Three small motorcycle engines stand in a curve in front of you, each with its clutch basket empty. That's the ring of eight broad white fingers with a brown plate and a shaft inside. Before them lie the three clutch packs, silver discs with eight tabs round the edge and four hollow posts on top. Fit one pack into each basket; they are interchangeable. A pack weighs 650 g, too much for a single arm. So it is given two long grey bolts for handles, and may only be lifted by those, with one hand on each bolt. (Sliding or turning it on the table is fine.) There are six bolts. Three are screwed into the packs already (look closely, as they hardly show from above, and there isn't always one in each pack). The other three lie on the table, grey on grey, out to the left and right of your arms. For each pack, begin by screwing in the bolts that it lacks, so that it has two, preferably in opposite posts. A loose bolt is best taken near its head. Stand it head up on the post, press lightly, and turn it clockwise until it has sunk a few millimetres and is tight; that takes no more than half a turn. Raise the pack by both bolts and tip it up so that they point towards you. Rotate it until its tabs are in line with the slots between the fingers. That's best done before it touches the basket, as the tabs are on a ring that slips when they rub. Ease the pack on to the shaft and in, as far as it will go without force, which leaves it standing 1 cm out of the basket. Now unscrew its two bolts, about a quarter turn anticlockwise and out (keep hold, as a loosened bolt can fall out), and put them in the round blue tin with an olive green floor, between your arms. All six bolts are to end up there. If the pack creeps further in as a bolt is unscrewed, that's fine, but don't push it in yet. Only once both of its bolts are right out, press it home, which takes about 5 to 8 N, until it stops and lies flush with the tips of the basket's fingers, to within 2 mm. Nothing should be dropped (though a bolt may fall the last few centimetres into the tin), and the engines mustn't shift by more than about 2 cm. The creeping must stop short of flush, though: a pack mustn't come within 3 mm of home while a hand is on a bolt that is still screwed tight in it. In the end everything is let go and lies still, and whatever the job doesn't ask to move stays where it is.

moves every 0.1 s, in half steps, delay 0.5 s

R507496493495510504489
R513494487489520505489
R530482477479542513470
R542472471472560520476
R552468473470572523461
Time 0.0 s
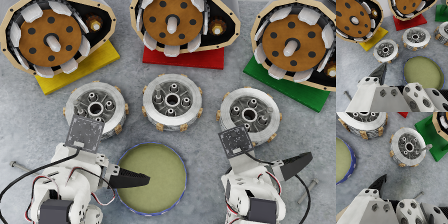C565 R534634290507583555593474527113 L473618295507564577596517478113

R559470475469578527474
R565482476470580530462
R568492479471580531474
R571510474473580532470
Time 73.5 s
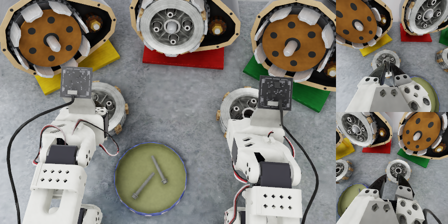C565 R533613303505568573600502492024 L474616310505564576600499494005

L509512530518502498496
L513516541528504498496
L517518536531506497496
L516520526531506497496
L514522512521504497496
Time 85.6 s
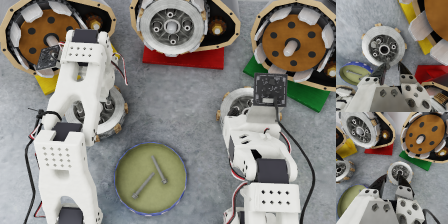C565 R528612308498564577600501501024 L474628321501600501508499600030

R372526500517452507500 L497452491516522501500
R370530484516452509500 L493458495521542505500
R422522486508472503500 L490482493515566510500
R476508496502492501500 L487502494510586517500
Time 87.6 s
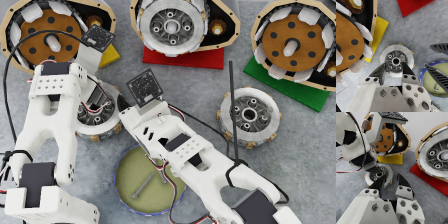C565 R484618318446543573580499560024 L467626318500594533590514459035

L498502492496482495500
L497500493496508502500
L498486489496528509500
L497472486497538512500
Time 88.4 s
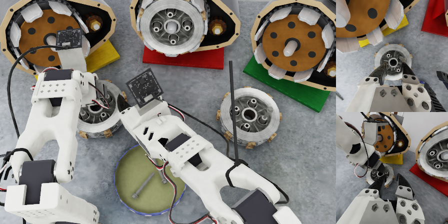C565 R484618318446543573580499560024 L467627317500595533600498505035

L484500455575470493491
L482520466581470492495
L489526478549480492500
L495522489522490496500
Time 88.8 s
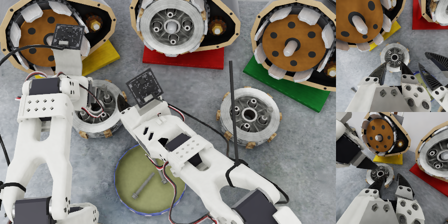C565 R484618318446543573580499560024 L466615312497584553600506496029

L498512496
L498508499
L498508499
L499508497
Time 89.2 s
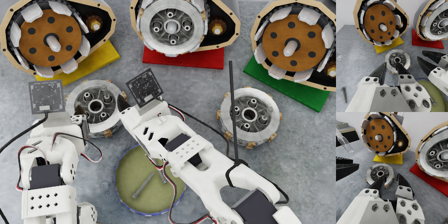C565 R484618318446543573580499560024 L463614306488552585599499514021

L499508497
L497508498
L498504499
hold
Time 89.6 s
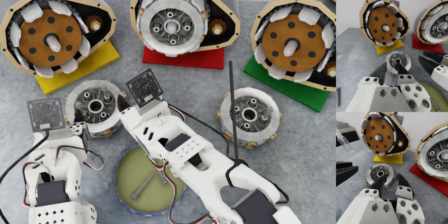C565 R484618318446543573580499560024 L463614305488549587599499514021

hold
hold
R498504503495500497500 L503502499494502498500
R494508505490500490500 L507500500489504498500
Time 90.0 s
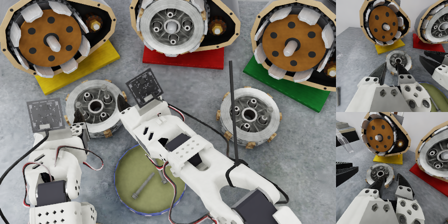C565 R484618318446543573580499560024 L463615305487550586599499515021

R482518512479498485496 L508504503477506499500
R473522518469500481500 L505504506470506499500
R470522516466498479500 L505512511462508498500
R472522510465498476500 L505516513459508496500
R478522507469498479500 L507518515465508498500
R482520505476498481500 L506518516472508498500
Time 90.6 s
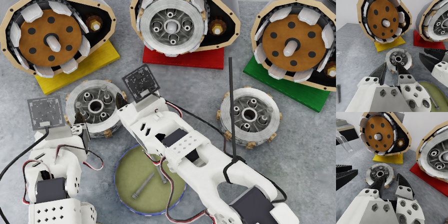C565 R483619319449551569580499560023 L463617305489558581599498515021

R484522506485498490500 L506512516486508500500
R487522508493500495500 L506506516497506501500
R489520509 L505510511499506502500
R489518509500500500500 L504512508
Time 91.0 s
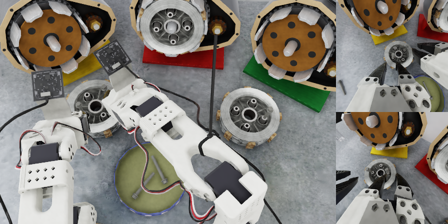C565 R478624322459574553579500561020 L463621307493578562599498514021

R498512511500502500485 L505516511
R506510509500504500485 L504516515
R507504507499504502491 L504518515
R505504503 L504514519502504501500
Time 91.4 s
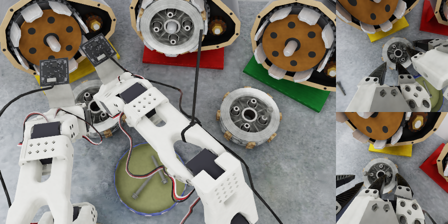C565 R475628324462579549579500562020 L464624309494584555599499512021

R505504503 L502512518
R507502505 L503512517
R507502505500504500507 L502506511502504501485
R506504502 L500498507503502502485
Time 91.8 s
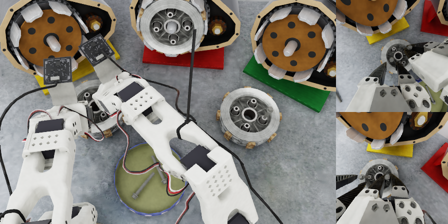C565 R474630325462579548579500562005 L464627311495583555599499511021

R506504502498504499490 L501496506503502502486
R505502503 L501498503502502501493
R504502501 L501496503502502501494
L501496503502502501494
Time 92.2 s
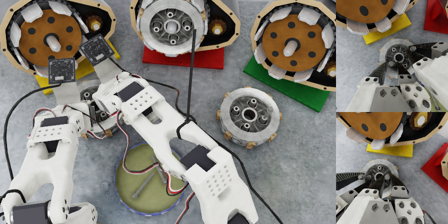C565 R474630325462579549579500562005 L464631313495584555599499511015

R504502501 L501498503502502501494
hold
hold
hold
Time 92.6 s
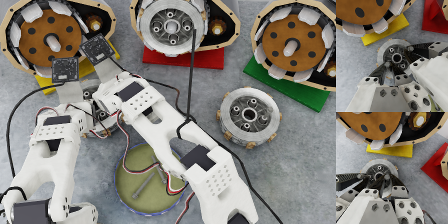C565 R474630325462579549579500561004 L465630314496583556600499509006

hold
R503496502 L499496502
R504488505502502501496 L494494501502498501495
R502482504503502502496 L496488502502500501495
R499476504505500503496 L498482503504500501495
R498470506505500503496 L500476507509500501495
R495464507507500505496 L500472510511502502495
R495466507508500506496 L498474511511500502495
R494470508508500506496 L496478509509500501495
R496474509508500506496 L498482511509500501495
R496476509508500506496 L498484511509500501495
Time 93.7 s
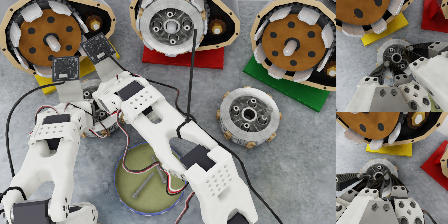C565 R475630325463580548580501560004 L465630314496584554600500508006

R496476509508500506496 L497484508509498501495
R495476507508500506496 L497486508509498501495
R495480507507500505496 L499488509507500500495
R498486503505500503496 L499492504
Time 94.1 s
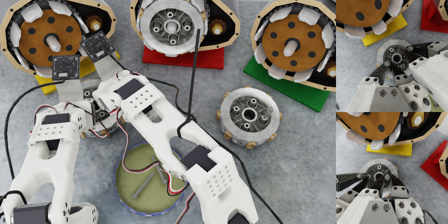C565 R475629325464581547580501559004 L465629313496584555600500507006

R499486504505500503496 L498494503
R497490501 L499496502
R499492502
R499494502
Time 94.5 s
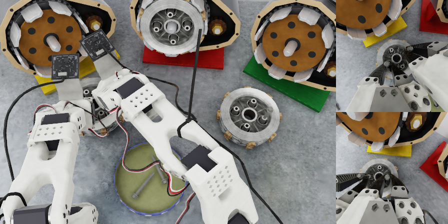C565 R475628325463580548580501559004 L465628314496583556600500507005

R499496502
R499496502
hold
hold
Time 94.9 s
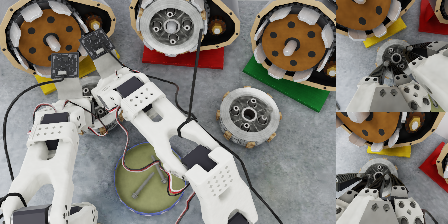C565 R475627325463579548580501559004 L465627314496582557600500507005

R500498500 L500500500
L502502497500502500496
R499492497508496503496 L502494497505506503496
R499484494511494505496 L503488495507508507496
R503478488514494507496 L506482492512512511496
R505478482518494510496 L510476490517518514496
R507478478523494513496 L507476486522518517496
R507478476525492512496 L507478486524518519496
R506482477525492512496 L506480487523518520496
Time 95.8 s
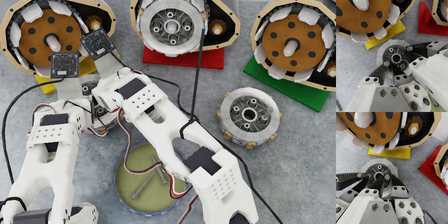C565 R475625325460575552579500561004 L465625314496580560600502504005

R504480481525492512496 L503478492523516520496
R501480488527494514496 L499476497524514521496
R498480492527494514496 L499478502526512522496
R495486497525494512496 L495478504525508520496
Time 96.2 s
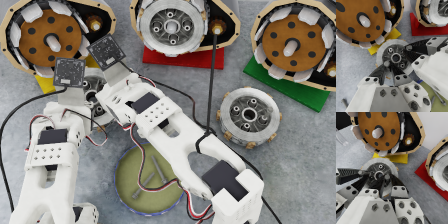C565 R476619322451561562577497564004 L466620312496569572599514492005

R493488500525494512496 L491476506525506520496
R491484496527494514496 L492474504527506521496
R492486494525494512496 L494476501527504521496
R492488494525494512496 L494478501525502520496
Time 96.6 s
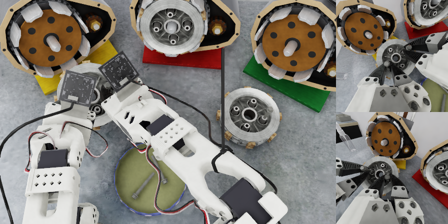C565 R477614320443543570575492565004 L466615311495556583594530485005

R489490495525494512496 L491478503525500520496
R482484502527496514496 L486480510528496516496
R480482508527496514496 L483484515528494512496
R481490506516496509496 L486490510517494507496
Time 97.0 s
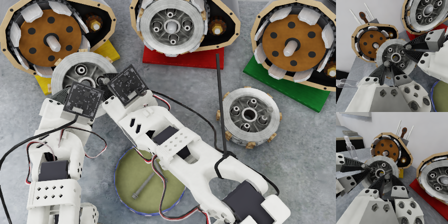C565 R477609321438522576575487565004 L465611312493539592588546487005

R481492506516496509496 L486492510518494505496
R480490508521496512496 L484492513524492507496
R483490508517496511496 L486490510521494505496
R483492503515496510496 L488492507518494502496
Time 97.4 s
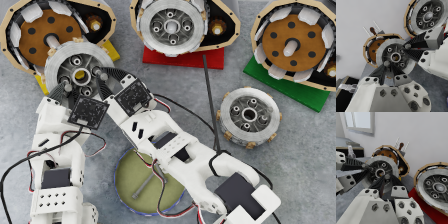C565 R475604322436500577576481562004 L464607314490520597582557497005

R486496503517496511496 L488494507519494504496
R486492503519498511496 L487490508523494506496
R487494501513498506496 L491494506515496503496
R487496501515498510496 L491498503517496504496
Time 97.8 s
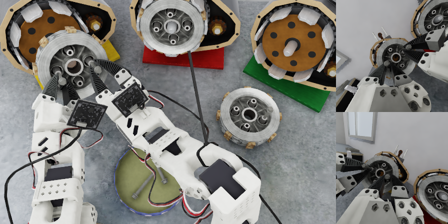C565 R473602324436488576577479561004 L462605316486506599580559508005

R486492503523498516496 L488494504528494505496
R488490499517498511496 L491494503519496504496
R494496498505498503496 L496496502506498502496
R495498497
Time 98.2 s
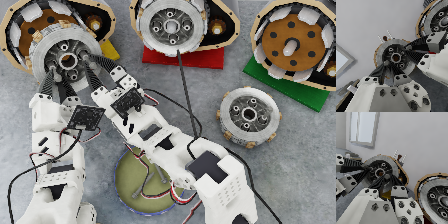C565 R471602326437479575577478559004 L460605317484495599579559516005

R497500498
R497500498
R497500498
R497498498
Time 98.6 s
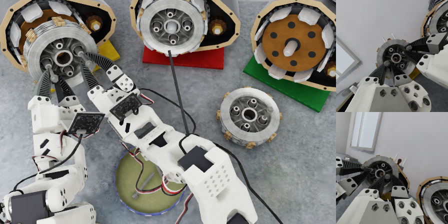C565 R470601326438468572578477558004 L459604318482483597577558524005

R497498498
hold
R497498498
hold
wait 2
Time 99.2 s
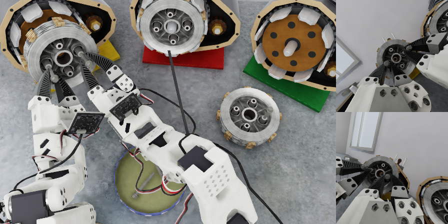C565 R470601326438468572578477558004 L459604318482484597577558524005

L501500498502502497496
hold
R498502499503500499496 L500502500503500495496
R497504501502500497496 L499504502503500495496
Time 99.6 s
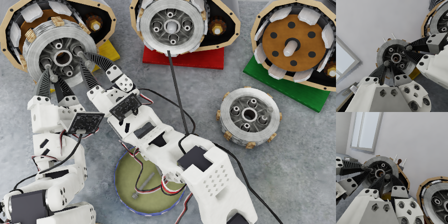C565 R470601326438468572578477558004 L458604318482483597577558525005

R496506502 L499504502503500495496
R495504507 L498502503503500495496
R494504508 L497502508503500495496
R494506508497500501496 L496504509503500495496
R493506510 L495506507
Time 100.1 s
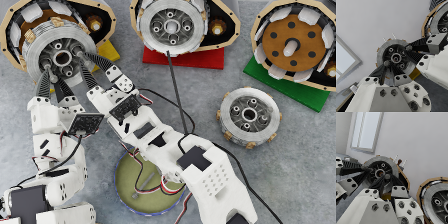C565 R470601326438467571578476557004 L458604318481482597578558526005

R493504510 L495504507502500494496
R495504511 L497504508502500494496
R495502511497500501496 L497504508
R495504511 L496506509501500496496
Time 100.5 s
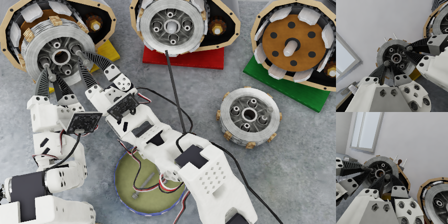C565 R469601327438466571579476557004 L457605319480480596579555528005

R495502511 L496504509
R495504511 L497506508503500495496
R497500508 L499504504
hold
